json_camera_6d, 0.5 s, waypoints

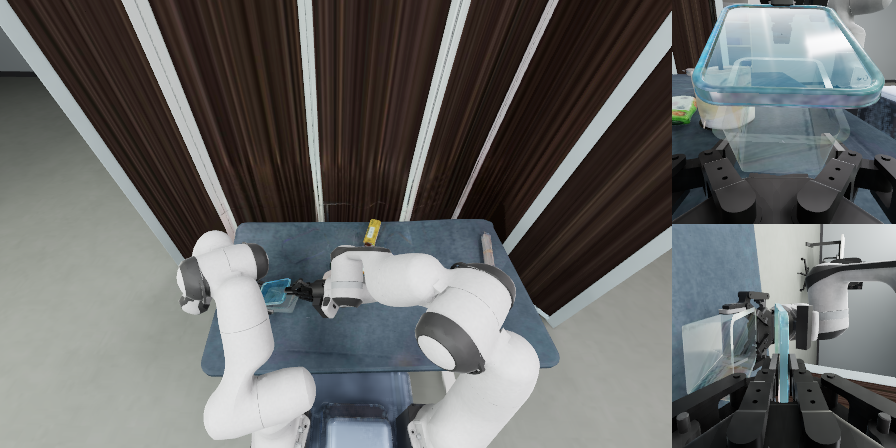R -165 242 1021, -92 11 38, -35 -67 -66, 8. L -243 310 1122, 97 23 -3, -19 73 -65, 72. Camera 1120, 0 -67 -75
{"right": {"position": [-0.165, 0.242, 1.021], "rotation": [-0.186, 0.736, -0.651, -0.352, -0.668, -0.656], "gripper": 0.008}, "left": {"position": [-0.243, 0.310, 1.122], "rotation": [0.133, -0.639, -0.757, -0.194, 0.733, -0.653], "gripper": 0.072}}

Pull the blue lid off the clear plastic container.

{"right": {"position": [-0.094, 0.243, 0.992], "rotation": [-0.159, 0.742, -0.651, -0.349, -0.659, -0.666], "gripper": 0.000}, "left": {"position": [-0.244, 0.312, 1.124], "rotation": [0.155, -0.635, -0.757, -0.194, 0.732, -0.654], "gripper": 0.032}}
